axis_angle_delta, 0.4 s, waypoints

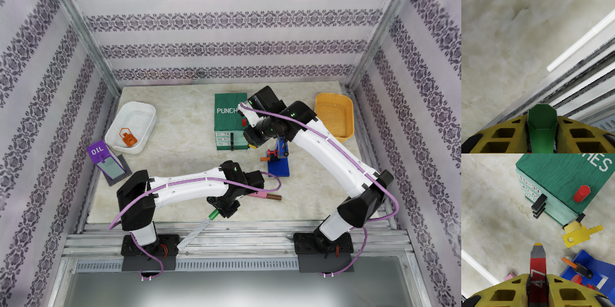R 292 -55 270, 39 33 -86, 64 -77 0, 12. L 102 52 108, -1 20 -98, -72 -68 -13, 19. Camera -162 3 957, 49 1 -87, -1 -100 -2

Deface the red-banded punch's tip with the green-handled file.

right position: 0.0 0.0 0.0; gripper: 0.0
left position: 2.9 4.0 0.2; rotation: -0.22 0.18 0.96 39.3; gripper: 0.0
